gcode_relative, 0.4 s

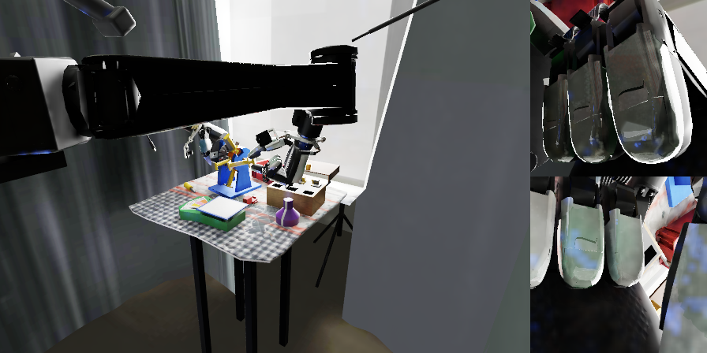R 398 -90 159, 27 95 -12, -10 16 98, 14, tips 52 93 64, 58 56 70, 21 78 1, 33 77 -15, 45 76 -30. L 513 151 71, -26 -79 -56, 96 -18 -21, 13, tips 28 -99 67, 31 -62 74, 12 -85 1, 27 -83 -11, 43 -81 -24. Camera -200 -564 416, 75 55 -37, 59 -81 0

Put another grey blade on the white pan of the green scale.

T1 G91 G1 X-35.9 Y-0.2 Z-25.6 A-6.6 B28.9 C-16.4 S0.0
T2 G91 G1 X0.0 Y0.0 Z0.0 A0.0 B0.0 C0.0 S0.0
